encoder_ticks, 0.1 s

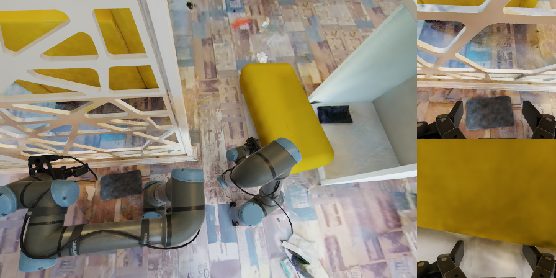R joints -63 -113 -150 -15 32 100, 420 -443 19, 30 -81 -51, -94 -35 1, 87. L joints -1 -61 -102 -106 62 86, 267 517 427, 50 -1 -87, 3 -100 3, 87. Camera 71 -1 1217, 33 -6 -94, -9 -100 4
1327,758,342,1875,2416,3186,87,2033,1350,886,844,2752,3027,87

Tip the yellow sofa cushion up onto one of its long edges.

1325,768,341,1870,2413,3183,88,2033,1350,886,844,2752,3027,88
